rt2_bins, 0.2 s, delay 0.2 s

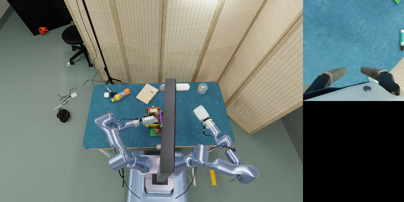R 366 -303 270, 32 -4 -95, 80 55 25, 25, tips -6 72 133, -4 121 140, -12 86 85, -30 86 81, -49 91 78. L 408 69 181, 86 -4 -51, -12 -99 -12, 31, tips -8 68 135, -6 123 142, 5 86 85, 23 87 81, 41 93 78. Camera -154 43 1403, 49 1 -87, -1 -100 -1

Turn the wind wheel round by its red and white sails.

0 128 128 128 128 128 128 184 128 128 128 128 128 128 128 128 128 128 128 128 128 128 128 120 128 116 128 129 128 179 128 128 128 128 128 128 128 128 128 128 128 128 128 128 128
